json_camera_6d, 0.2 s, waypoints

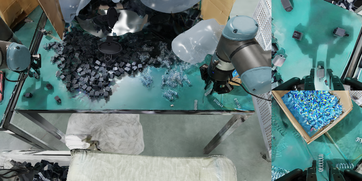R 285 -6 766, 7 49 87, 58 69 -44, 24. L -439 -77 868, 7 49 87, -95 30 -9, 28. Camera 716, -7 -49 -87
{"right": {"position": [0.285, -0.006, 0.766], "rotation": [0.810, -0.537, 0.234, 0.581, 0.686, -0.438], "gripper": 0.024}, "left": {"position": [-0.439, -0.077, 0.868], "rotation": [0.308, 0.815, -0.490, -0.949, 0.301, -0.094], "gripper": 0.028}}

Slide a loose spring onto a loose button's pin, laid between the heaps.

{"right": {"position": [0.285, -0.003, 0.771], "rotation": [0.810, -0.538, 0.234, 0.582, 0.686, -0.437], "gripper": 0.024}, "left": {"position": [-0.438, -0.074, 0.873], "rotation": [0.307, 0.815, -0.491, -0.949, 0.301, -0.094], "gripper": 0.028}}
